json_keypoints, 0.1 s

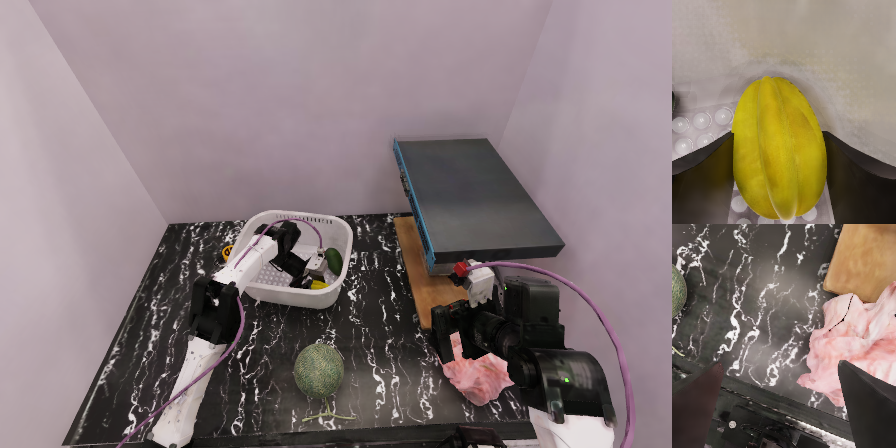R 188 -266 273, 68 31 -67, 36 -93 -7, 86. L 428 5 41, -31 -75 -58, -93 38 0, 58. Camera -68 -53 856, 69 0 -73, -3 -100 -3
{"right": {"points": [106.6, -303.0, 353.2, 168.7, -216.5, 276.6, 206.7, -315.4, 269.4]}, "left": {"points": [465.2, 95.4, 111.1, 391.9, 19.9, 41.5, 464.3, -9.7, 41.2]}}

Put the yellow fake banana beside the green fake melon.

{"right": {"points": [106.6, -303.0, 353.3, 168.8, -216.5, 276.7, 206.9, -315.4, 269.6]}, "left": {"points": [459.3, 109.7, 187.7, 415.7, 18.7, 120.0, 452.0, 7.7, 122.0]}}
